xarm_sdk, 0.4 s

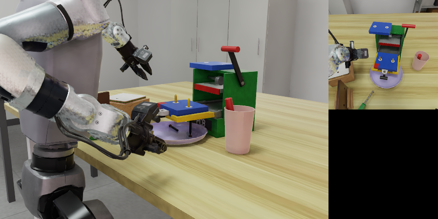R 121 -174 66, 84 24 -50, -27 96 0, 21. L 336 161 167, 66 -4 -75, 75 10 65, 19. Camera -265 -676 291, 61 76 -22, 78 -62 0
right.set_servo_cartesian([120.9, -173.9, 66.0, -179.8, 60.2, -164.1])
right.set_gripper_position(208)
left.set_servo_cartesian([335.6, 160.7, 167.5, 139.2, 5.6, 92.5])
left.set_gripper_position(195)

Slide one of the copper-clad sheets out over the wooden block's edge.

right.set_servo_cartesian([120.9, -174.1, 65.9, -179.9, 60.2, -164.1])
right.set_gripper_position(198)
left.set_servo_cartesian([338.8, 182.0, 159.5, 143.0, 18.5, 107.6])
left.set_gripper_position(207)
